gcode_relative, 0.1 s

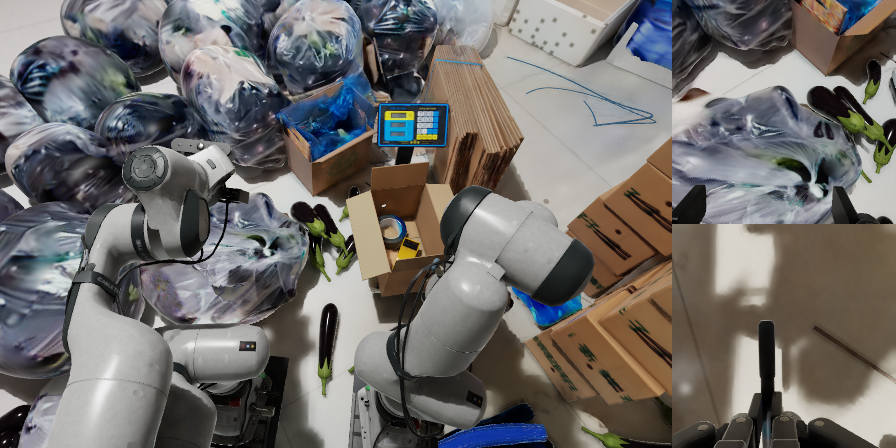R 248 -425 112, -16 -7 -98, -90 -40 18, 11. L 351 259 524, 47 0 -88, -1 -100 -1, 89. Camera -135 -48 1277, 51 4 -86, 11 -99 2

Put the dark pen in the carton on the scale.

T1 G91 G1 X0.0 Y0.2 Z3.2 A0.0 B0.0 C0.0 S0.2
